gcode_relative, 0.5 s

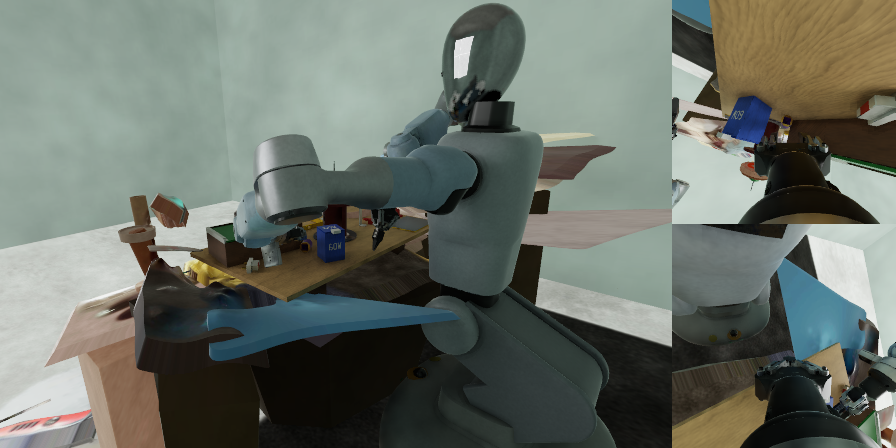R 247 85 680, 0 47 -88, 26 85 46, 0. L 474 169 677, 41 -82 -41, 81 53 -24, 49. Camera -327 901 1052, 63 -72 -29, -75 -66 -1

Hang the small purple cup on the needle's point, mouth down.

T2 G91 G1 X-2.8 Y0.3 Z-10.7 A-0.3 B0.7 C-2.0 S47.6
